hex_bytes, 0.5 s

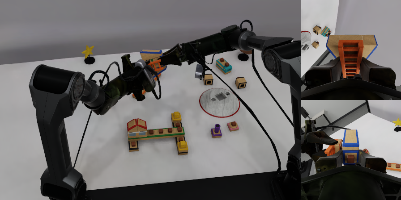R 39 797 915, -94 35 -2, 14 43 89, 31. L -11 794 869, 58 20 79, -32 -84 45, 31. Camera 1047, 0 73 68, 100 0 0

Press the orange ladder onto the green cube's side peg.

7FC7F480D7FE7FB7F8FFF81080481E800800800FFF
